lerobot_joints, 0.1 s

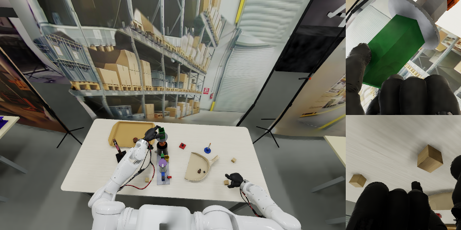R joints -109 -3 60 -82 -35 -21 -29, 335 -473 52, -3 46 -89, -100 -5 1, 57, tips -4 -101 210, 5 -174 204, -3 -123 128, 10 -123 116, 29 -121 107. L joints 68 -59 -61 -101 12 16 -1, 576 68 309, 32 -93 -17, 94 33 0, 38, tips -9 119 223, -8 166 206, -14 122 126, 0 125 114, 14 123 106. Camera -74 -20 1255, 66 1 -75, 5 -100 3
{"right_j1.pos": -109.4, "right_j2.pos": -3.2, "right_j3.pos": 60.2, "right_j4.pos": -82.2, "right_j5.pos": -34.8, "right_j6.pos": -21.3, "right_j7.pos": -28.8, "right_grip.pos": 60, "right_thumb_x.pos": -3.8, "right_thumb_y.pos": -101.3, "right_thumb_z.pos": 209.6, "right_index_x.pos": 4.8, "right_index_y.pos": -174.0, "right_index_z.pos": 204.3, "right_middle_x.pos": -3.3, "right_middle_y.pos": -123.2, "right_middle_z.pos": 128.0, "right_ring_x.pos": 9.8, "right_ring_y.pos": -123.2, "right_ring_z.pos": 116.2, "right_little_x.pos": 29.2, "right_little_y.pos": -121.0, "right_little_z.pos": 107.3, "left_j1.pos": 68.3, "left_j2.pos": -58.7, "left_j3.pos": -61.0, "left_j4.pos": -100.8, "left_j5.pos": 12.2, "left_j6.pos": 16.0, "left_j7.pos": -0.8, "left_grip.pos": 42, "left_thumb_x.pos": -8.7, "left_thumb_y.pos": 119.3, "left_thumb_z.pos": 222.9, "left_index_x.pos": -7.8, "left_index_y.pos": 166.2, "left_index_z.pos": 205.5, "left_middle_x.pos": -13.9, "left_middle_y.pos": 122.4, "left_middle_z.pos": 125.7, "left_ring_x.pos": -0.2, "left_ring_y.pos": 124.9, "left_ring_z.pos": 114.2, "left_little_x.pos": 14.3, "left_little_y.pos": 123.2, "left_little_z.pos": 105.6}

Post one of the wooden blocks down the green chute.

{"right_j1.pos": -107.2, "right_j2.pos": -8.3, "right_j3.pos": 60.7, "right_j4.pos": -79.9, "right_j5.pos": -38.7, "right_j6.pos": -22.3, "right_j7.pos": -27.5, "right_grip.pos": 50, "right_thumb_x.pos": 3.2, "right_thumb_y.pos": -107.8, "right_thumb_z.pos": 207.8, "right_index_x.pos": 9.3, "right_index_y.pos": -166.9, "right_index_z.pos": 201.9, "right_middle_x.pos": -3.3, "right_middle_y.pos": -123.2, "right_middle_z.pos": 127.9, "right_ring_x.pos": 9.8, "right_ring_y.pos": -123.2, "right_ring_z.pos": 116.2, "right_little_x.pos": 29.2, "right_little_y.pos": -121.0, "right_little_z.pos": 107.3, "left_j1.pos": 69.9, "left_j2.pos": -59.4, "left_j3.pos": -59.9, "left_j4.pos": -97.6, "left_j5.pos": 13.3, "left_j6.pos": 13.9, "left_j7.pos": 1.4, "left_grip.pos": 34, "left_thumb_x.pos": -8.7, "left_thumb_y.pos": 119.3, "left_thumb_z.pos": 222.9, "left_index_x.pos": -8.0, "left_index_y.pos": 166.5, "left_index_z.pos": 205.6, "left_middle_x.pos": -13.9, "left_middle_y.pos": 122.4, "left_middle_z.pos": 125.7, "left_ring_x.pos": -0.2, "left_ring_y.pos": 124.9, "left_ring_z.pos": 114.2, "left_little_x.pos": 14.3, "left_little_y.pos": 123.2, "left_little_z.pos": 105.6}
